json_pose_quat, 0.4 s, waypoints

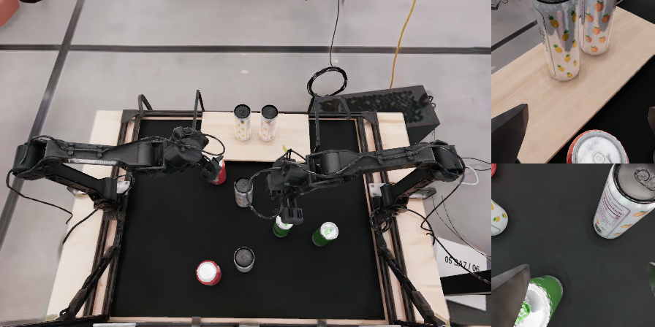R -23 -75 185, -3 48 -88, 100 6 0, 79. L 125 117 201, 57 -57 -59, -72 -70 -2, 79. Camera -291 3 1048, 40 1 -92, 1 -100 0
{"right": {"position": [-0.023, -0.075, 0.185], "rotation": [0.181, -0.665, -0.704, -0.171], "gripper": 0.079}, "left": {"position": [0.125, 0.117, 0.201], "rotation": [0.166, 0.820, -0.351, 0.420], "gripper": 0.079}}

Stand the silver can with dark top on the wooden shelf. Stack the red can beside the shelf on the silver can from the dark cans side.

{"right": {"position": [-0.171, -0.032, 0.188], "rotation": [0.210, -0.547, -0.798, -0.142], "gripper": 0.080}, "left": {"position": [0.076, 0.147, 0.152], "rotation": [0.167, 0.807, -0.323, 0.464]}}
